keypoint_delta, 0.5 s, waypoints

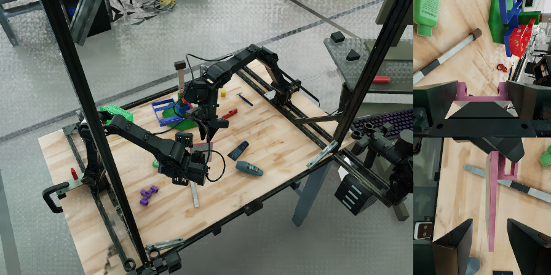R -3 867 780, -10 83 -56, -56 41 71, 31. L -74 896 733, 18 57 81, 9 -82 56, 66. Camera 1036, 0 74 67, 100 0 0

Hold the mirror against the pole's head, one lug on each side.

R498523486498500503503497497 L500500500496534477504466523
